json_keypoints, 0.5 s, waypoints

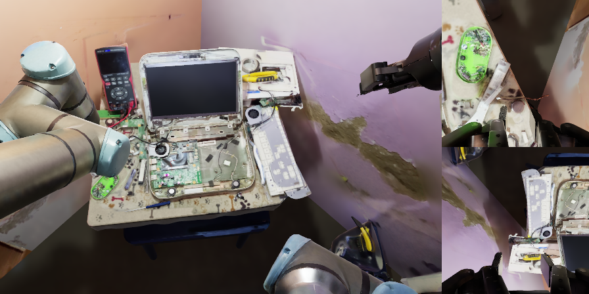R 359 -340 361, 38 0 -93, 0 100 0, 50. L 465 215 37, 0 0 -100, 51 86 0, 30. Camera 71 6 767, 44 -13 -89, -14 -99 8
{"right": {"points": [313.4, -340.0, 471.7, 359.0, -374.7, 360.6, 358.8, -304.3, 360.9]}, "left": {"points": [465.6, 214.6, 157.3, 477.8, 236.4, 37.3, 452.4, 193.5, 37.3]}}

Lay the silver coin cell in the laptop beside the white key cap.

{"right": {"points": [313.4, -340.2, 471.9, 359.0, -374.6, 360.7, 358.9, -304.7, 361.0]}, "left": {"points": [464.5, 215.2, 135.0, 476.7, 236.4, 15.0, 451.3, 194.7, 15.0]}}
